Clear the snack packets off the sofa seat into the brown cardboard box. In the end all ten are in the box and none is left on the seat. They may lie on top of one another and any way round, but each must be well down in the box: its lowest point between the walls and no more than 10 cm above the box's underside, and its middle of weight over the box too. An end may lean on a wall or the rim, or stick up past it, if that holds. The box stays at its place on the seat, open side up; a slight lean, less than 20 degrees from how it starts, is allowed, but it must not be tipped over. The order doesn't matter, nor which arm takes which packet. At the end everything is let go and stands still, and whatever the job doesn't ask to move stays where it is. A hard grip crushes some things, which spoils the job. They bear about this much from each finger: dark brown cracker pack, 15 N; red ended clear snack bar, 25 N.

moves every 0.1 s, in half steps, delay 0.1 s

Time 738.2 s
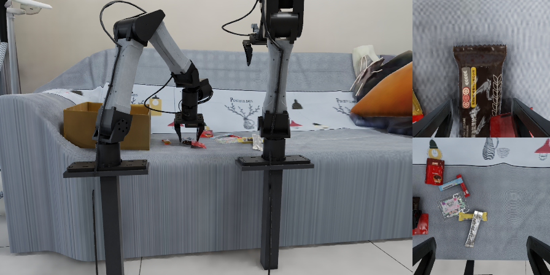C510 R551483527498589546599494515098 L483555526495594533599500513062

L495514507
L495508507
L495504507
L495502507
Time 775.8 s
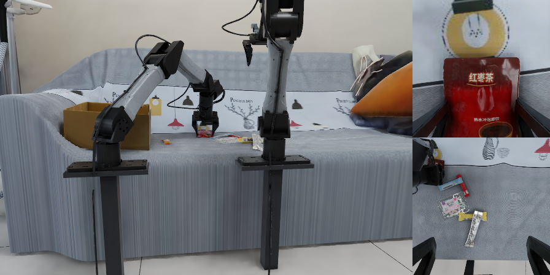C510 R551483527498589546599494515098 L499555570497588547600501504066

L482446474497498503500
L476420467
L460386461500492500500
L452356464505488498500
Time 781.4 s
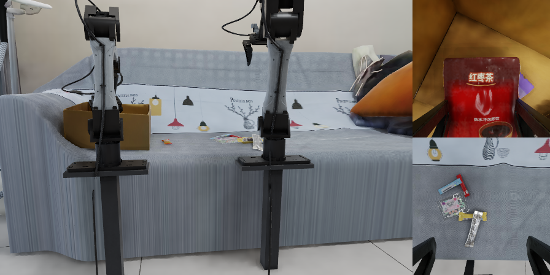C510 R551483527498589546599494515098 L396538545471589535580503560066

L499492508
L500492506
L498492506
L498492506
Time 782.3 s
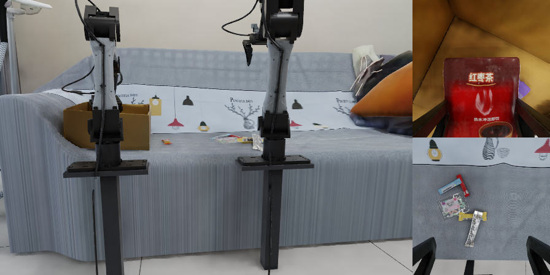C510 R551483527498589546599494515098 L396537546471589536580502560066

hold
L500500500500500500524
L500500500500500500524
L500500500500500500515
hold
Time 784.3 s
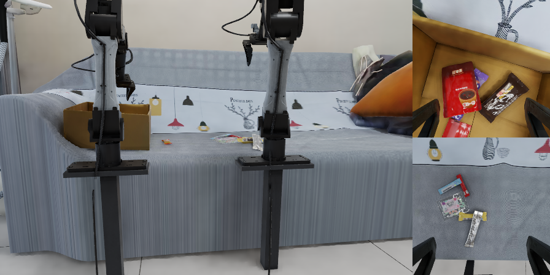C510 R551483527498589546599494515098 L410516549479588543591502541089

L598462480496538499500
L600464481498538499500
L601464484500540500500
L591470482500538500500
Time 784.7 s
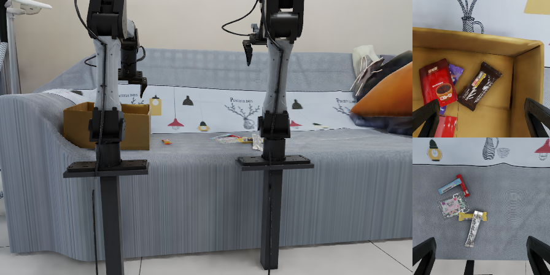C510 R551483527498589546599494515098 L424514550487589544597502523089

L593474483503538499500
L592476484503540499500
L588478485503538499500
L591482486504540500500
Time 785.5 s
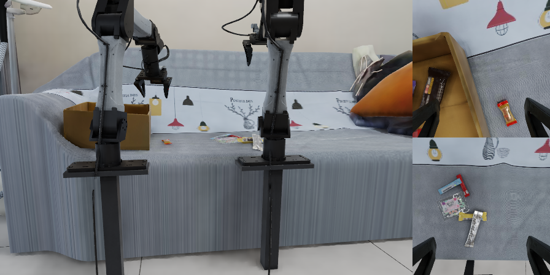C510 R551483527498589546599494515098 L451514548503590544599503487089

L585504501503538497500
L591512503503540499500
L595518505503540499500
L590518505503538499500
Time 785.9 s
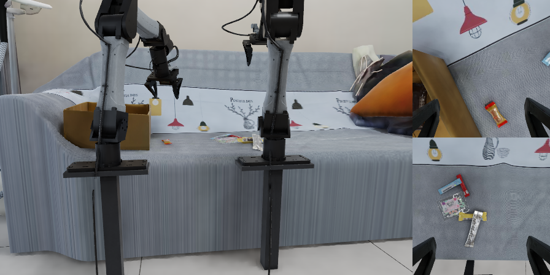C510 R551483527498589546599494515098 L463515548511589544595503470089

L595518505503540497500
L597520506503540497500
L594520507503538497500
L598526506501540496500
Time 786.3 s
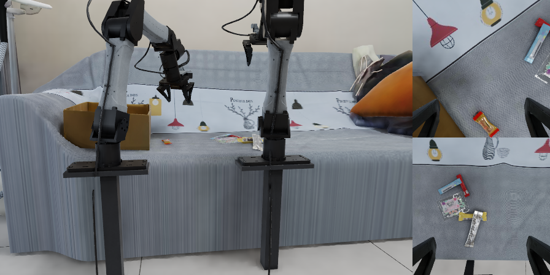C510 R551483527498589546599494515098 L475519549518589541589503454089

L597528506501538496500
L599530504501540496500
L600534503503538497500
L600538503503538497500
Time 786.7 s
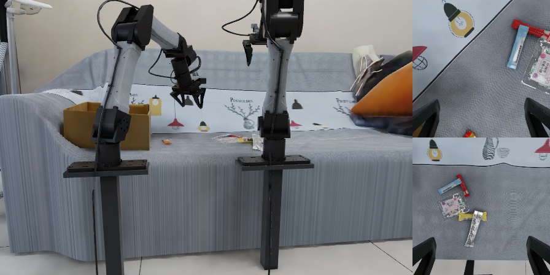C510 R551483527498589546599494515098 L488524551525590537580503440089

L593538504501534496500
L572526502501528496500
L559526504501520496500
L549524502501516496500
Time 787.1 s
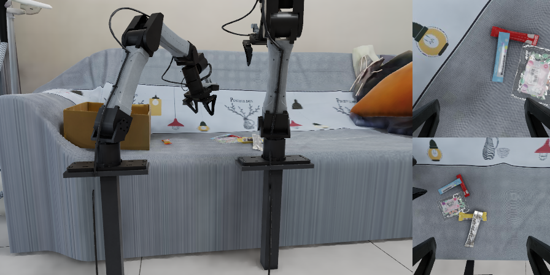C510 R551483527498589546599494515098 L500531552530590533571503429089

L546524503501514496500
L545526500501512496500
L539522498501510496500
L537516497501510496500
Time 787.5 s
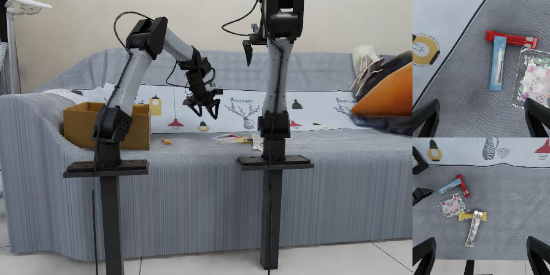C510 R551483527498589546599494515098 L503535553531590532568503427089

L536514497501510496500
L534514496500510496500
L534516496499510497500
L532516495499508497500
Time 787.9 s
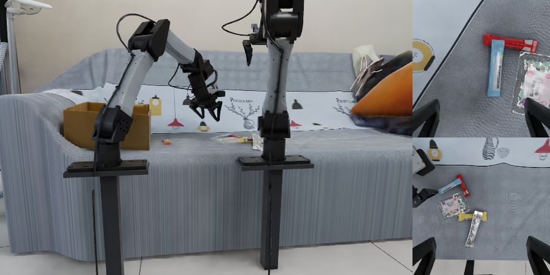C510 R551483527498589546599494515098 L506537554532589532567503426089

L528512494499508497500
L525508491499508497500
L523504492499506497500
L521502491499506497500
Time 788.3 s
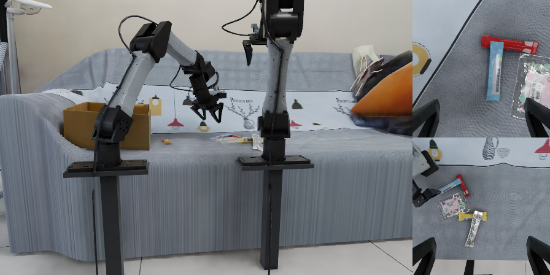C510 R551483527498589546599494515098 L507538554532589532566503425089

L521504491499506497500
L520506488499506497500
L519506490499506497500
L511504494
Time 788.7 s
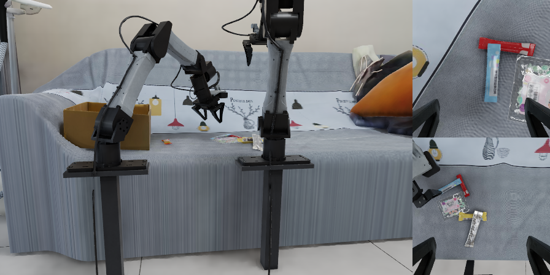C510 R551483527498589546599494515098 L509538554533589531565503424089

L503504497
L498504499
hold
L498504499
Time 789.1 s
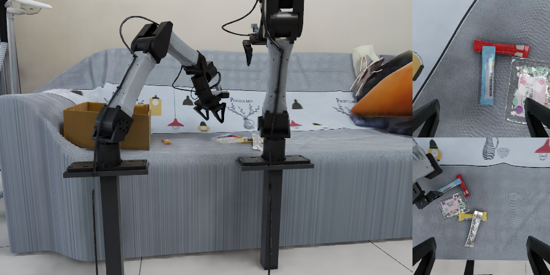C510 R551483527498589546599494515098 L510538553534589531564502423089

L496504499
L496504499
L496504499
L496504499
L496504499
L496504499
L496504499
L497504497
L499504497
L499504497
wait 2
L515512506498504499495
L532522512498506499495
L541536516498508499491
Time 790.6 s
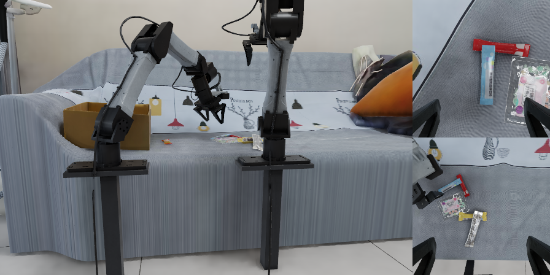C510 R551483527498589546599494515098 L510540553534589530564502423087

L545534516501510496491
L537528510504508495491
L527518513507506494491
L520512514507504494491
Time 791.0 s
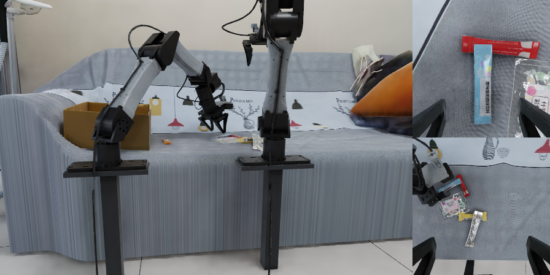C510 R551483527498589546599494515098 L514550554534591526561500421074

L514510508504502495491
L510518502501502496491
L507522498501502498491
L507522498501502498491
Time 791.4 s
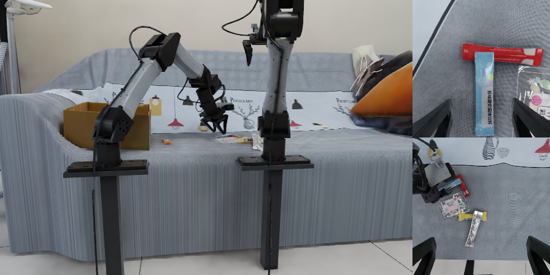C510 R551483527498589546599494515098 L515551555535589528561501421061

L506522500501502498491
L508520501501502498491
L508520501501502498491
L506516500501502498494
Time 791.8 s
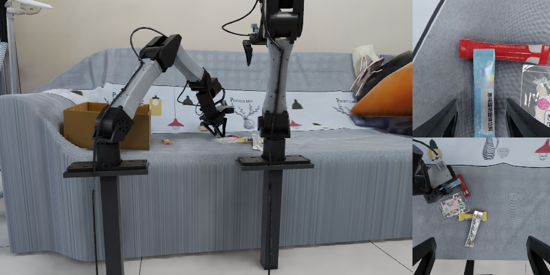C510 R551483527498589546599494515098 L515554555536589528560501420048

L506512500
L506506500
L506502500
L505502498
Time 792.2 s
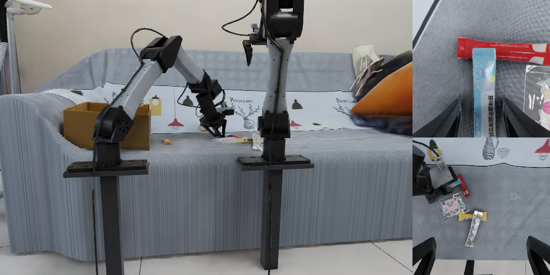C510 R551483527498589546599494515098 L515556556536589528560501420044

L505502498
L503502497
L503502497
L503502499
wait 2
L501504498499500502495
L501506498499500502495
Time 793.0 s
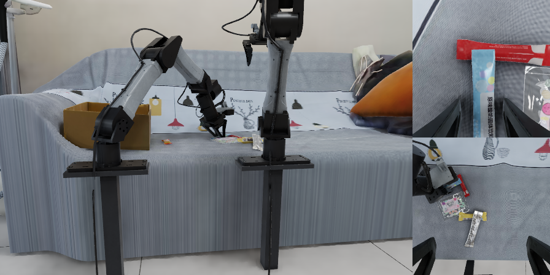C510 R551483527498589546599494515098 L516556556537589528560501420043

L501506498499500502491
L501506498499500502491
L501506498499500502491
L499506497497498501491
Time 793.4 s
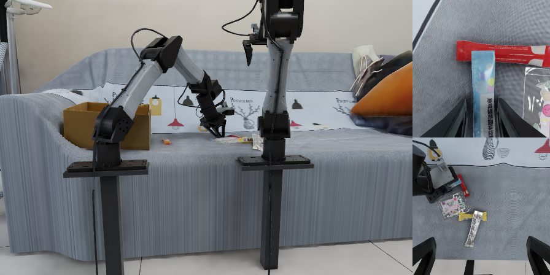C510 R551483527498589546599494515098 L516556556537589528560501420032

L499506497497498501491
L496506499499498502491
L496506500499498502491
L493506502499498502491
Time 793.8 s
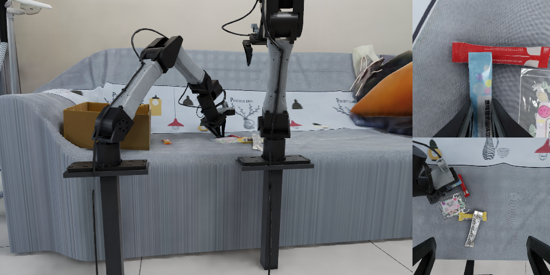C510 R551483527498589546599494515098 L517556555537588528559500419020

L493506502499498502491
L493506502499498502495
L493506502499496502495
L493506502499498502495
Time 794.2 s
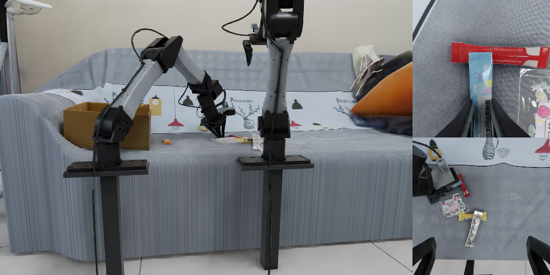C510 R551483527498589546599494515098 L517556555538588528559500419019

L493506502499498502506
L493504502
L496504500
L491490494
L489476489
L475450482
L463426475
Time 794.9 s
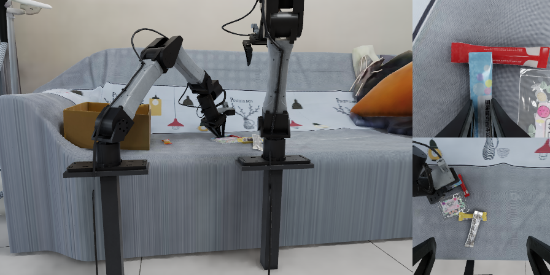C510 R551483527498589546599494515098 L517556555538588528559500419019

L440394468497496501500
L422362469
L439368485506496496500
L432356486509498495500
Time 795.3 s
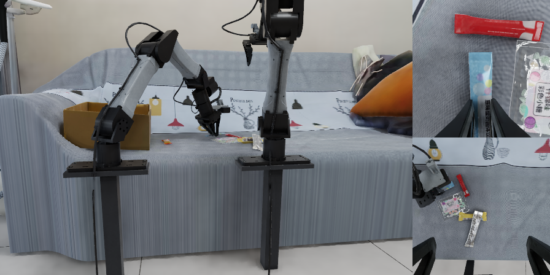C510 R551483527498589546599494515098 L509551550534591524561498421019

L423360478507498494500
L400362470501498496500
L424382475502500494500
L422380474503502493500
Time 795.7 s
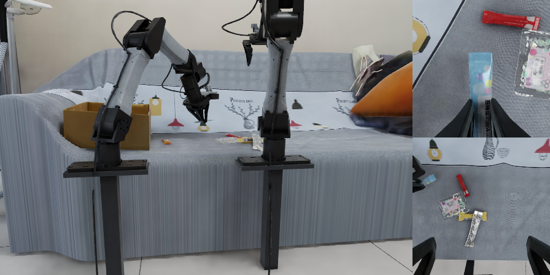C510 R551483527498589546599494515098 L496537550532591526565499424019

L416386467501504492500
L401374463501502492500
L420384473506502491500
L433390474506504490500
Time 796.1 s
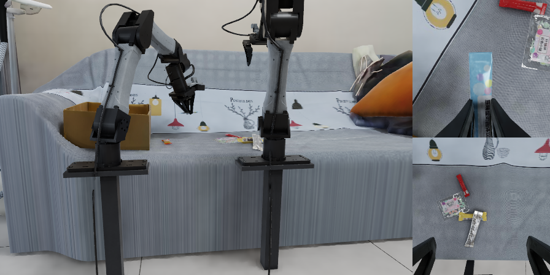C510 R551483527498589546599494515098 L482529548530592524568497426019

L445398476508506490500
L439396476508506490500
L449398482511504489500
L445394483513504490500
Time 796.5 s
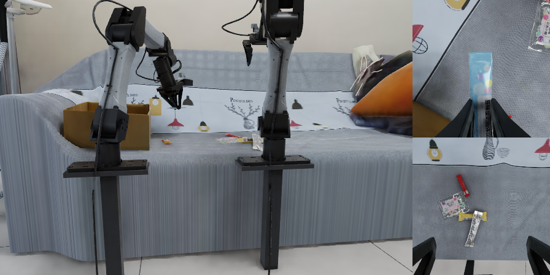C510 R551483527498589546599494515098 L470524547530593522569495428019

L443398482513506490500
L428398481511504489500
L445406481513504490500
L448412480513504490500
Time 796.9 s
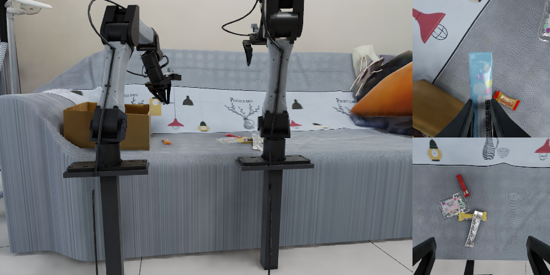C510 R551483527498589546599494515098 L459520548531593522570494429019

L447418477512506492500
L433416480512506492500
L446420485514504492500
L448438486512506492500
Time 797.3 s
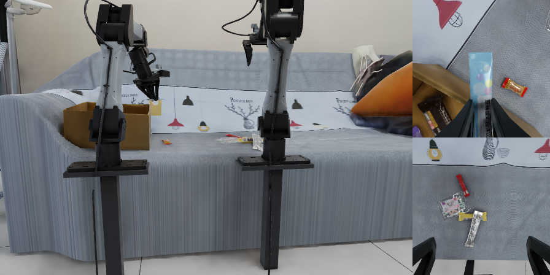C510 R551483527498589546599494515098 L448516548531592523572493431019

L448456486507506492500
L437464490507506492500
L448466495507504492500
L456488498506506491500
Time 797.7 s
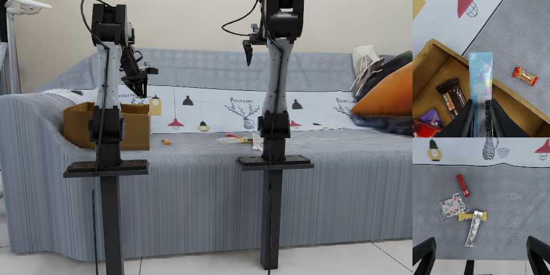C510 R551483527498589546599494515098 L436515548531592525573494432019

L463502501504506491500
L455514506506506491500
L464502505507504494500
L472512511507504494500
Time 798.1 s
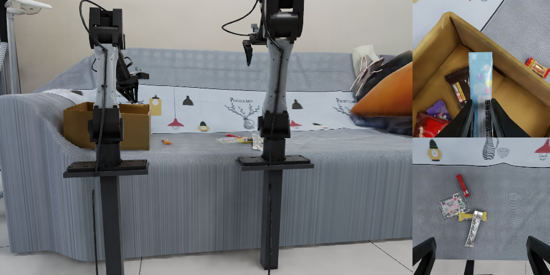C510 R551483527498589546599494515098 L427520548531592522573491432019

L482526514509504493500
L480542518507502492500
L481534516507502492500
L488524519510502495500
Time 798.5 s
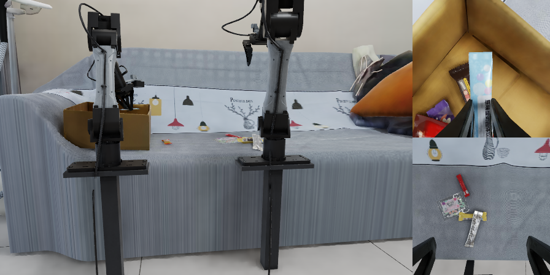C510 R551483527498589546599494515098 L423529549532593521573490433019

L497512518513504494500
L500510515511504494500
L500508515511502494500
L501504513509502493500
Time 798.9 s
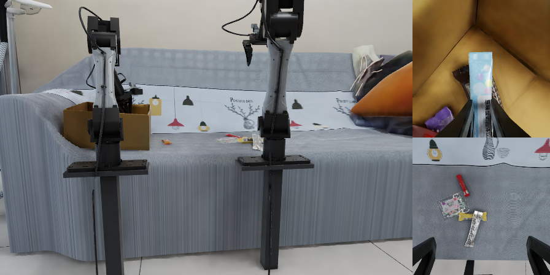C510 R551483527498589546599494515098 L421535551532592521573491433019

L500498511509502493500
L500494511509502493500
L501494509509502495500
L502496505507502494500
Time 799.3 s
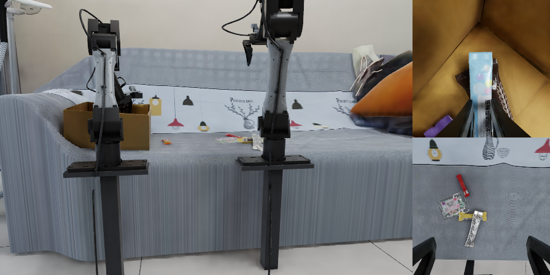C510 R551483527498589546599494515098 L421539553531592522573491433019

L502496505507502494500
L503492503507502494500
L503486503507502494500
L503484503507502494500
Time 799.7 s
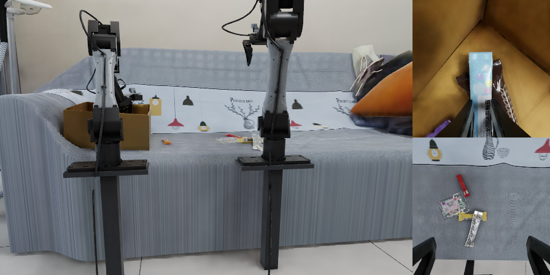C510 R551483527498589546599494515098 L420541553531592522573491433019

L504484501507502494500
L504484501507502494500
L504484501507502494500
L504484501505502493500
L504484501504502495500
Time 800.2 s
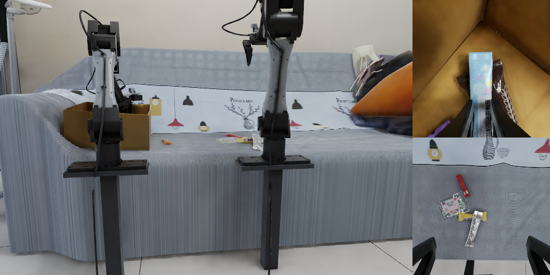C510 R551483527498589546599494515098 L420541553533592523573491432019

L504486501
L502486501
L502488501
L500488500
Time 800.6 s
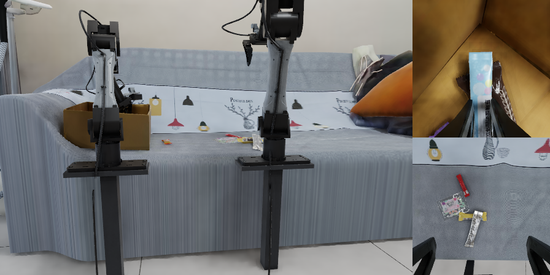C510 R551483527498589546599494515098 L421540554535591524572490432019

L499488502
L499488502
L499488502
L499490502
L499490502
L499490502
L499490502
L499490502
L499490502
L499490502
L498494499
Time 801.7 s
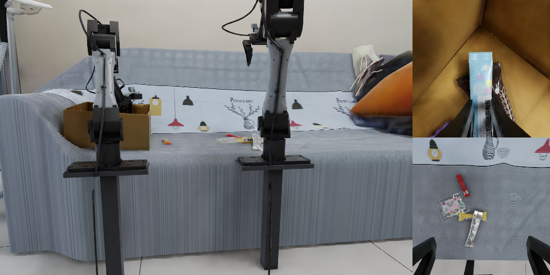C510 R551483527498589546599494515098 L421540554535591525572491432019

hold
hold
hold
hold
L501504498498500499524
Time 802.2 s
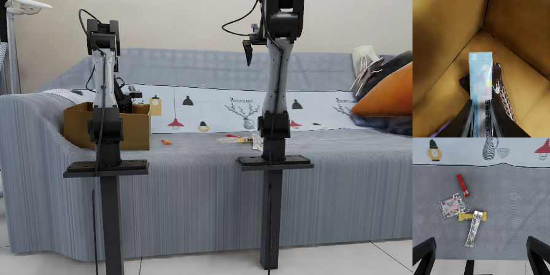C510 R551483527498589546599494515098 L421539554534590525572492432019

L501504498498500499524
L501502498498500499515
hold
hold
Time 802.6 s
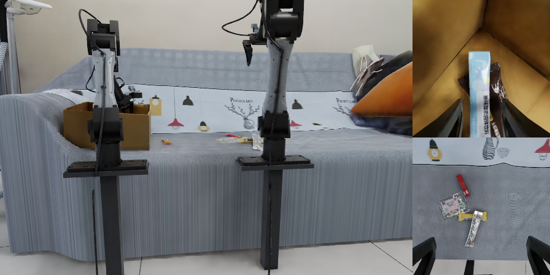C510 R551483527498589546599494515098 L421539554535590525572491432042

hold
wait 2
L500488496
L501474492
L507448483499504504500
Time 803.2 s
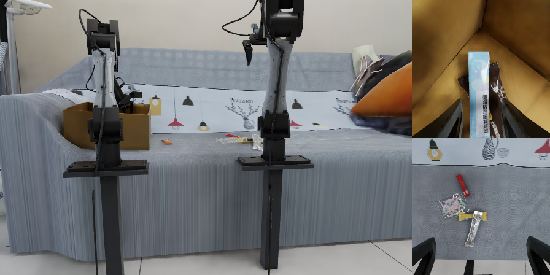C510 R551483527498589546599494515098 L421538554535591525572491432042

L511424477500506506500
L525400463497514512500
L540390451493520517500
L563398437489524522500
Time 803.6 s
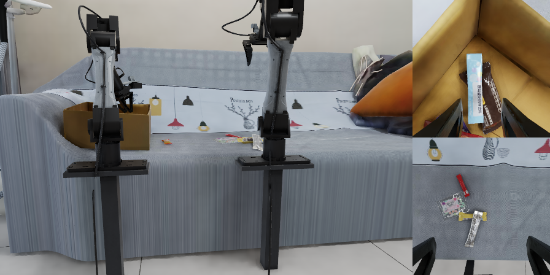C510 R551483527498589546599494515098 L422526552533591525571493430042

L587414425485528522500
L591448420480526522500
L582470427483524521500
L572486436485520522500
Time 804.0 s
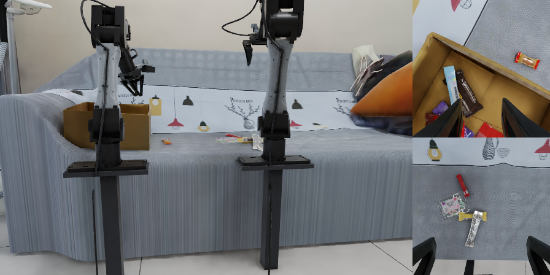C510 R551483527498589546599494515098 L435511544529594519561497421042

L542498454486512518500
L543514457486510518500
L549526457488508519500
L564532452488510521500
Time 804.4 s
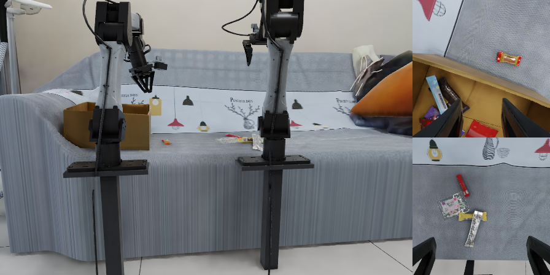C510 R551483527498589546599494515098 L445509537524596512552498415042

L551524464492508516500
L544534474495506517500
L539550477495506519500
L551562475494508521500
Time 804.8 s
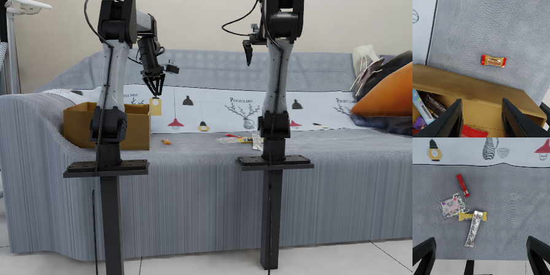C510 R551483527498589546599494515098 L455512531519598506545496411042

L542546486498506516500
L533554493500506515500
L526568495502506516500
L529582492500508517500
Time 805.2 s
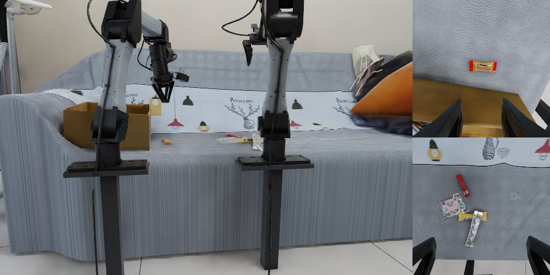C510 R551483527498589546599494515098 L463519527513599501539495408042

L527564496503506514500
L519556505506504511500
L505558509505500510500
L502562507502500511500
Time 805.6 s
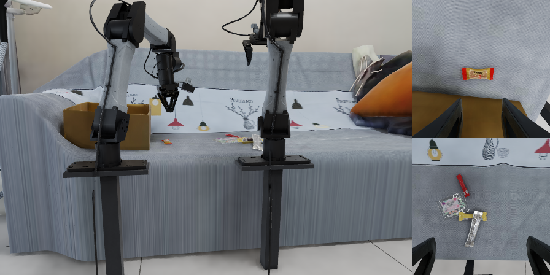C510 R551483527498589546599494515098 L467528525510600499535496406042

L505556504503500510500
L505554504503500510500
L504552501500500511500
L503548503500500511500
